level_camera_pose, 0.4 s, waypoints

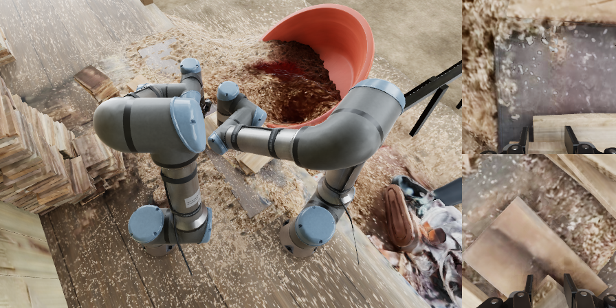R -6 944 599, -3 100 0, -21 0 -98, 35. L -130 945 707, 2 100 -3, 84 0 54, 42. Camera 984, 2 88 48, 100 -2 0
R499736400497600500479500402035 L467736427502600497584500554042

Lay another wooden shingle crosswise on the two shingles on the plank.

R499737400496600501478500402053 L468738426502600497584500554042
